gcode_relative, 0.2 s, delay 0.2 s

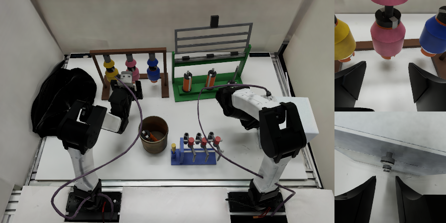R 299 -342 89, 12 -84 -52, -98 -17 6, 32. L 487 194 105, 99 -7 -8, -7 -100 1, 73. Camera -178 14 954, 52 1 -85, 0 -100 -2

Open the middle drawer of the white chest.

T1 G91 G1 X-0.2 Y-3.2 Z-0.5 A0.5 B-0.7 C-0.2 S31.8
T2 G91 G1 X0.0 Y0.0 Z0.0 A0.0 B0.0 C0.0 S73.4
